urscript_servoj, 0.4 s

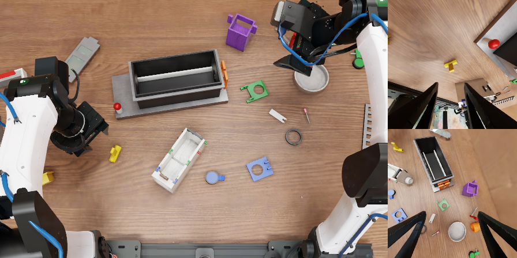R joints 0 113 115 -74 -30 -74, 438 -165 238, 28 50 -82, 95 -25 18, 93. L joints 8 90 67 -71 12 -37, 257 252 116, -3 -23 -97, 73 -67 14, 46. Camera 28 35 895, 31 -1 -95, 0 -100 1
servoj([-0.0021, 1.9710, 2.0152, -1.2918, -0.5317, -1.2832]) # right
rq_move(2) # right
servoj([0.1411, 1.5670, 1.1669, -1.2323, 0.2152, -0.6531]) # left
rq_move(128) # left

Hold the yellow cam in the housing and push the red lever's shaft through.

servoj([-0.1091, 2.0793, 2.0384, -1.1800, -0.5762, -1.1407]) # right
rq_move(0) # right
servoj([0.1811, 1.6445, 1.1979, -1.2664, 0.2679, -0.7932]) # left
rq_move(131) # left
